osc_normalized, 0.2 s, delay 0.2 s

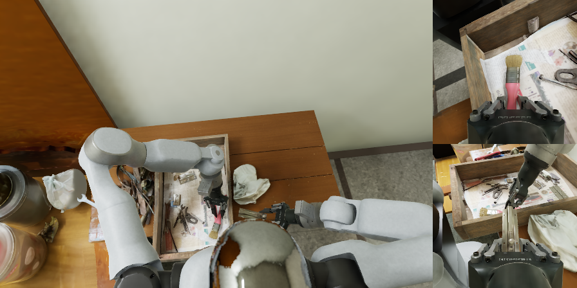R 211 -116 130, 19 64 -75, 96 -29 0, 32. L 244 28 22, -47 -10 -88, 29 92 -26, 25. Camera -1 56 1182, 44 -3 -90, -6 -100 0

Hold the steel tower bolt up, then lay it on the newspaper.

[0.000, 0.000, 0.000, 0.000, 0.000, 0.000, 1.00, 0.003, 0.000, 0.006, 0.000, 0.000, 0.000, 0.56]
